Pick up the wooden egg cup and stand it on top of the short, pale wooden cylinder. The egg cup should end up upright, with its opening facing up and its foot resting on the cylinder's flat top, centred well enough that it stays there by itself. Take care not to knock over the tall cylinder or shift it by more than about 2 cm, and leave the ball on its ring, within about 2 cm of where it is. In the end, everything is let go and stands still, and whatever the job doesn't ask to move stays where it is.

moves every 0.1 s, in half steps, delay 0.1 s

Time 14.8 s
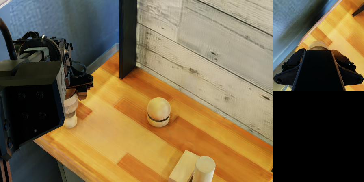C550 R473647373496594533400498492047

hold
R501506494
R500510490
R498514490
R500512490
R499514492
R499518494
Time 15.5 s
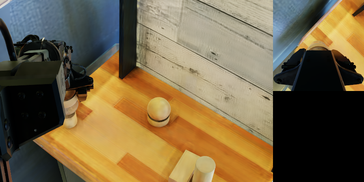C550 R473648372496594534400499492047

R500518498
R499512496
R499506496
R499504496
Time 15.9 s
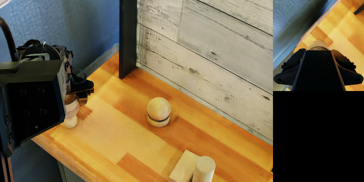C550 R473650372496594533400499492047

R499502496
hold
hold
hold
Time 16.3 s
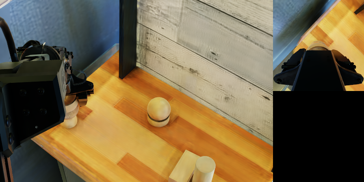C550 R473651372496594533400499492047

hold
R500500500500498500514
R500498500500500500510
R500496500500500500507
R500494500
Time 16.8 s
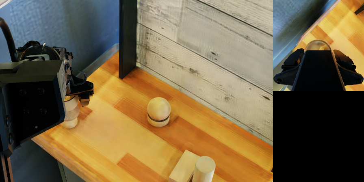C550 R473651372496594533400499491055

R501464494
R502432487
R501404486
R502388487
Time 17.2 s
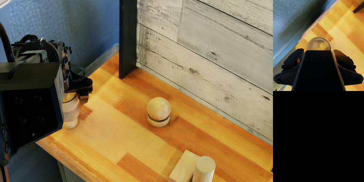C550 R473645370496595531400499491055

R503426493
R504466501
R502492502
R504498499
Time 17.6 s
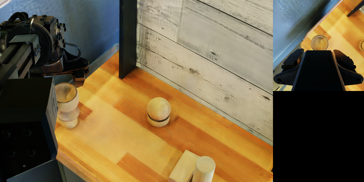C550 R473633368495594533400498490055

R504498497
R504498497
hold
hold
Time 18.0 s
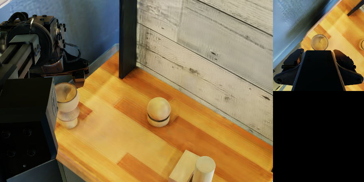C550 R473633368495595532400498491055

hold
hold
hold
hold
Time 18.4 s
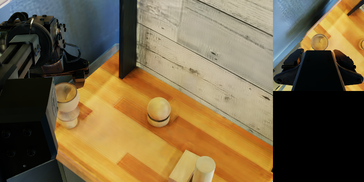C550 R473633368495595532400498491055

hold
hold
hold
hold
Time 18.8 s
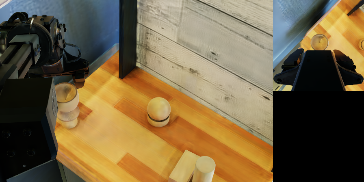C550 R473633368495595532400498491055

hold
hold
hold
hold
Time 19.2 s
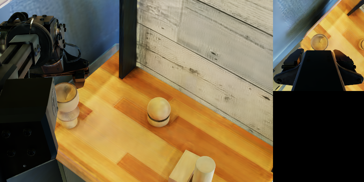C550 R473633368495595532400498491055

done
